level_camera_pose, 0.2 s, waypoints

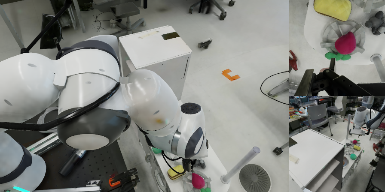R 228 877 320, 22 96 -19, 67 -1 74, 84. Camera 1029, 0 78 62, 100 0 0
R557719330522596481567499574084

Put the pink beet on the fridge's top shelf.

R561722321520595475577501564084
